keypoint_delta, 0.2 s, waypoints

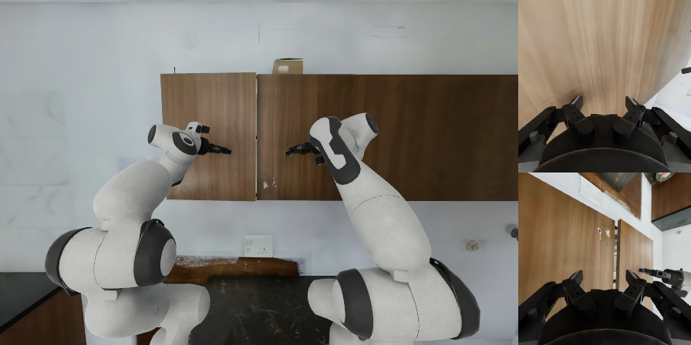R 153 38 885, -55 30 78, -81 4 -59, 85. L -168 34 973, 60 21 77, 78 7 -62, 85. Camera 919, 0 14 99, 100 0 0

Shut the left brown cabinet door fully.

R501499500501500502495500495 L491508514502499500493504503
